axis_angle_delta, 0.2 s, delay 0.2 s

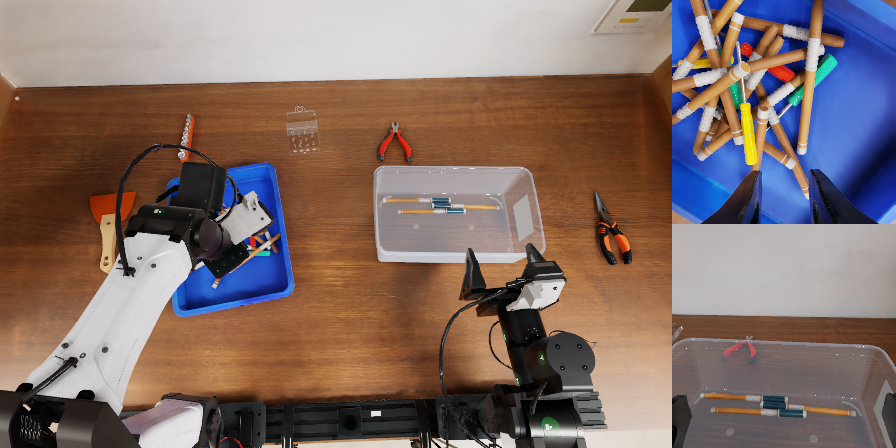R 245 -242 191, 99 5 -9, 6 -100 1, 94. L 296 212 111, 23 -1 -97, -76 -62 -18, 24. Camera 67 30 794, 37 -2 -93, -3 -100 1

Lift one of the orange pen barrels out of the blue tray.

right position: 0.0 0.0 0.0
left position: 3.9 -5.2 -2.0; rotation: -0.64 0.35 -0.68 7.3; gripper: 2.1
